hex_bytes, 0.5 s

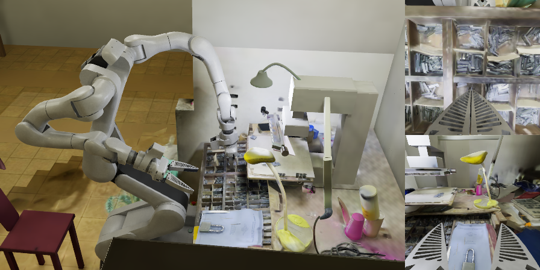R -36 1058 1232, 93 36 -11, -12 0 -99, 119. L 155 1342 1642, 14 99 -1, 6 1 100, 0. Camera 1217, 0 56 83, 100 0 0

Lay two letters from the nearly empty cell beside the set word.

80080080080080080002A82E7CD79D7FD804908DDD
